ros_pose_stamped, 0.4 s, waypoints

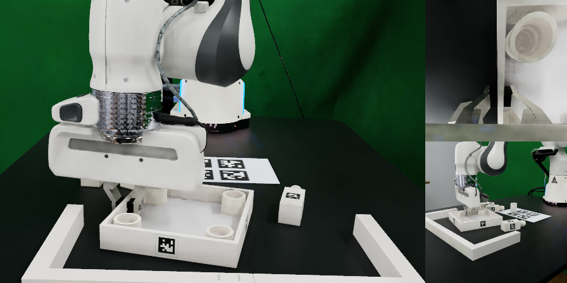R 493 -155 24, 0 0 -100, 28 96 0, 6. Camera 1087 -109 289, -95 10 -28, 9 99 5
pose: {position: {x: 0.4926, y: -0.1549, z: 0.0236}, orientation: {x: 0.140, y: 0.990, z: 0.002, w: 0.000}}
gripper: {position: 0.0058}

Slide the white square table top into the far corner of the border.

pose: {position: {x: 0.4922, y: -0.1543, z: 0.0350}, orientation: {x: 0.136, y: 0.991, z: 0.003, w: -0.001}}
gripper: {position: 0.0000}
